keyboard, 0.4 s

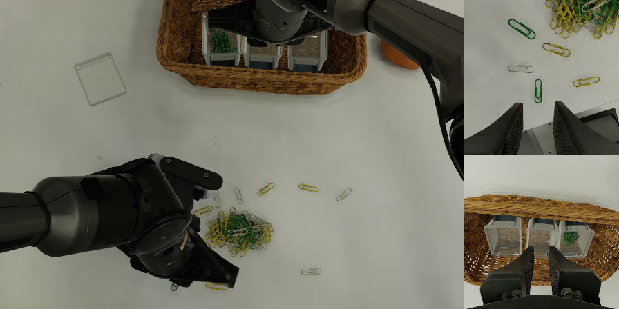R 44 592 452, -5 94 33, -100 -4 -4, 16. L -77 661 161, 1 100 1, 92 0 -38, 23. Camera 724, -1 91 43, 100 1 0

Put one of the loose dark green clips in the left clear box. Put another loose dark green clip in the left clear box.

R> d49 r6 s30 l1 x1 L> f3
